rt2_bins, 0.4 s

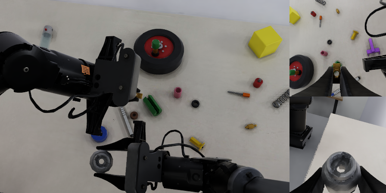R 163 43 159, 3 95 -30, 96 6 28, 44. L 267 0 260, 30 -57 -77, -91 7 -40, 9. Camera 10 -61 722, 48 7 -87, 14 -99 0

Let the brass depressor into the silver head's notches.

0 137 140 93 114 148 124 255 83 169 106 169 143 76 255
